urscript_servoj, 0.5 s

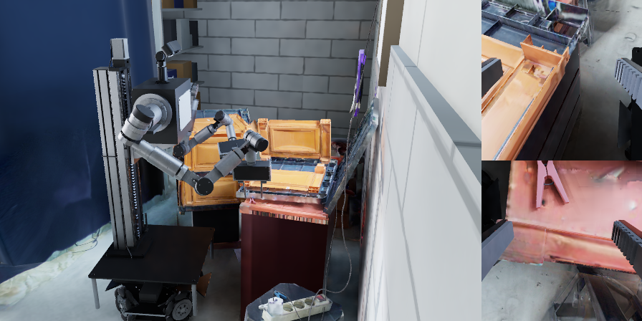R joints 146 -91 -119 -74 41 111 -48, 398 -84 60, 4 28 -96, 100 -3 3, 64. L joints -77 -98 101 -139 -39 97 57, 310 148 82, 26 -78 -57, -97 -23 -12, 75. Camera 509 -1778 840, -9 93 -34, 100 10 0
servoj([2.5446, -1.5950, -2.0819, -1.2910, 0.7133, 1.9370, -0.8416]) # right
rq_move(77) # right
servoj([-1.3495, -1.7018, 1.7566, -2.4262, -0.6764, 1.6941, 0.9991]) # left
rq_move(47) # left

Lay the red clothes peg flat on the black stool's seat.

servoj([2.6268, -1.7511, -2.1122, -1.1193, 0.6325, 1.9630, -0.9079]) # right
rq_move(78) # right
servoj([-1.9022, -1.7101, 2.2548, -2.1966, -0.3701, 2.2341, 0.7118]) # left
rq_move(46) # left
